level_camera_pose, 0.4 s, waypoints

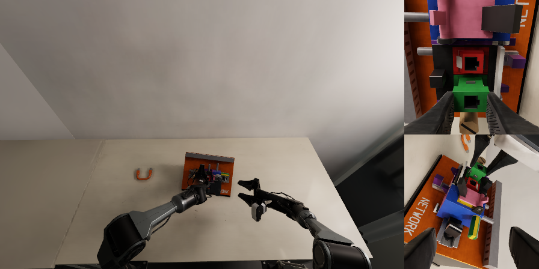R 190 746 348, -79 34 51, -14 -91 38, 70. L 14 774 409, 7 76 65, -10 65 -75, 31. Camera 926, 2 74 67, 100 -2 0
R547687337421534551486409538070 L504694352507576565490565425031

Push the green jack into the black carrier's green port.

R548687337421534551486408538070 L504695354507575566490566425000
